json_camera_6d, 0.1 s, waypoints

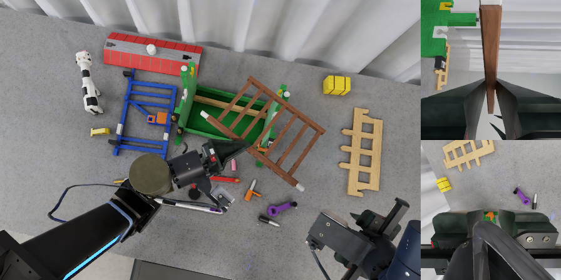R 251 147 497, 8 -23 97, -42 87 25, 23. L 62 11 532, 92 -35 14, 6 -24 -97, 12. Camera 768, 1 -21 -98
{"right": {"position": [0.251, 0.147, 0.497], "rotation": [0.906, 0.424, 0.025, -0.416, 0.875, 0.248], "gripper": 0.023}, "left": {"position": [0.062, 0.011, 0.532], "rotation": [-0.378, -0.904, 0.199, 0.059, -0.239, -0.969], "gripper": 0.012}}

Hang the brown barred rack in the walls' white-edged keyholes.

{"right": {"position": [0.276, 0.164, 0.487], "rotation": [0.739, 0.659, 0.141, -0.651, 0.645, 0.401], "gripper": 0.024}, "left": {"position": [0.041, -0.039, 0.528], "rotation": [-0.565, -0.815, 0.128, 0.076, -0.206, -0.975], "gripper": 0.000}}
